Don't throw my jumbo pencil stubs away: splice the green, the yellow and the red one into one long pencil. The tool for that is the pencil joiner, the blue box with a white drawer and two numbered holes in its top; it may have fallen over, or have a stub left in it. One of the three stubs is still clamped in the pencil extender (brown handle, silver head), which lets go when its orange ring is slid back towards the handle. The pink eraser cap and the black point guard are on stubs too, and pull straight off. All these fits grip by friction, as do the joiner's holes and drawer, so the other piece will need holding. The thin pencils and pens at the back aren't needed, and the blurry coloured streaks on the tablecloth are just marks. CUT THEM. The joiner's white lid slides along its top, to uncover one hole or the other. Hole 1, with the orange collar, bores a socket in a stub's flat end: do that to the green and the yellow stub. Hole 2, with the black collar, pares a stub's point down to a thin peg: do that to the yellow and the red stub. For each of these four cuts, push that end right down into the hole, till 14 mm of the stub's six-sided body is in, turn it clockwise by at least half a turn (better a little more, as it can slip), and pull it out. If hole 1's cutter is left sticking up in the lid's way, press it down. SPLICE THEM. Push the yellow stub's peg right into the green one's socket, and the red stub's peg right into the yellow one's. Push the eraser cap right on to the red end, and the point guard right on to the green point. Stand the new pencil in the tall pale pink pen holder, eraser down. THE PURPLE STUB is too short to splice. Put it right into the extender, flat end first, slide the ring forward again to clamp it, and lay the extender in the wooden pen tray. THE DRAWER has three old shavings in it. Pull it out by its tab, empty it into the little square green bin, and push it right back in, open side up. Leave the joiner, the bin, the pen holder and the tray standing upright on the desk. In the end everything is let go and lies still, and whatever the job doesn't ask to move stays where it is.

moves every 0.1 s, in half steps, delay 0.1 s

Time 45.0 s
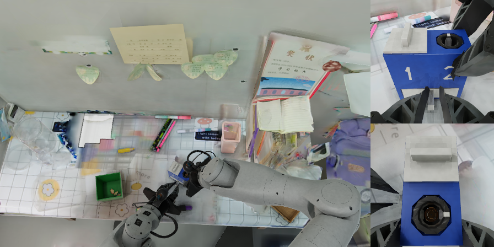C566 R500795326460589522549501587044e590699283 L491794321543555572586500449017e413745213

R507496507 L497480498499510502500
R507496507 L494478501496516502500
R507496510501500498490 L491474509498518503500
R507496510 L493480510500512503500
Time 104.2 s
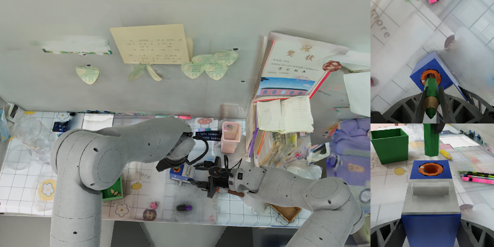C566 R501793329412542521524500597044e589699284 L491775332499600500577501564016e454649297

hold
R502500501500500500523 L507500510500496497490
R502500501500500500523 L512502521
R500500500500500500517 L516506526500494500490
L518508523500494500490
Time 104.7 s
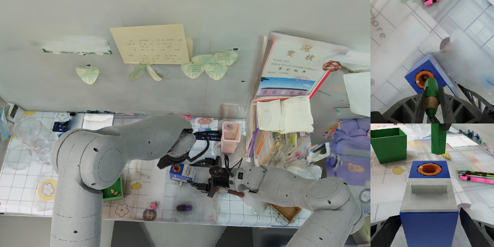C566 R501793329412542522524500597064e589699284 L493775335500600500575500566016e454651297

L516506519500496500490
L516508519498494499490
L518510520498494499490
L519512521500494500490
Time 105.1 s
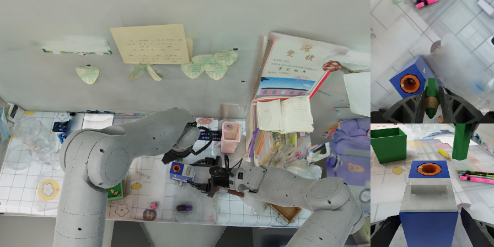C566 R501793329412542522524500597065e589699284 L496776339500600500572500569016e456654299

L520512520500494500490
L517510515
R509494494 L515512513500494500490
R520490492 L517512515500492500490
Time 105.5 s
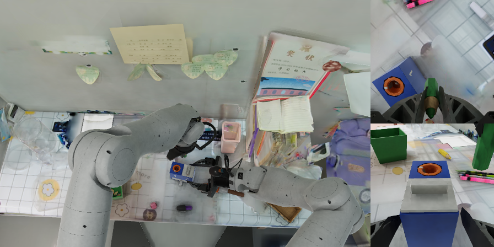C566 R501793329412542522524500597065e590699283 L499777343500600500570500572016e459658300

R529488494 L519514514500494500490
R527488493 L519514514498494499490
R526486494 L519514514498492499490
R526488492 L519516511500492500490
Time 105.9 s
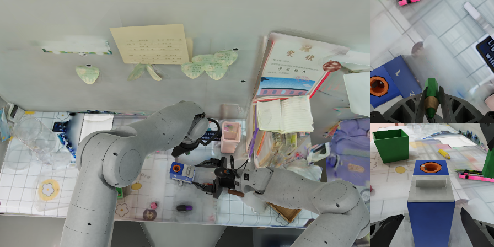C566 R506791328412542522524500597065e593696281 L502779347500600500566500575016e461663301

R527490487500500497500 L521520505500494500490
R525490483499500494500 L520522502500494500490e504534508
R525490486 L520520502499492502490e501536508
R525490486501502496500 L520520502498492499490
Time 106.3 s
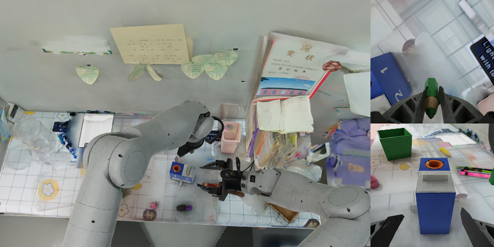C566 R511789325413544521524500597065e597693277 L506782348499600501562500579016e463668302

R518494488 L513516502
R515496486499500494500 L511514498500498500490
R517498480497500490500 L513514499500496500490
R521498478498502489500 L514518498498494499490
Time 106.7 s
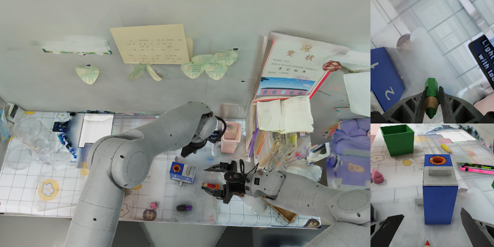C566 R515788322415548522524499597065e600690274 L508785349500600500559500581016e464672302

R519496477500500490500 L514518495
R519496477498500489500 L514518495500494500490
R518496478498502489500 L515518496
R516496482499502492500 L514516498500496500490e498528503
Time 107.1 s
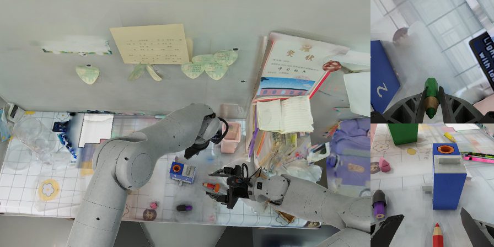C566 R519788317419555521525498597065e603687269 L511787349500600500556500583016e466676302

R518500481500500490500 L515520493500494500490e498530503
R525502483499500487500 L517526490498492499490
R525500483498502486500 L515528489498494499490
R525500483498502486500 L519526487498494499490
